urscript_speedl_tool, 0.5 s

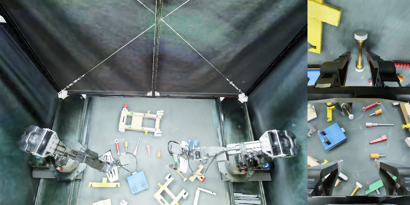R 112 1113 210, -71 71 1, 16 15 98, 61. L -175 1223 183, 24 97 9, -34 0 94, 30. Camera 1236, 3 90 44, 100 -3 0

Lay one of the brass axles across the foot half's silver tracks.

speedl(in_tool([0.000, 0.000, 0.000, 0.00, 0.00, 0.00]), a=5) # right
rq_move(0) # right
speedl(in_tool([0.002, 0.002, 0.002, 0.00, 0.02, 0.00]), a=5) # left
rq_move(255) # left
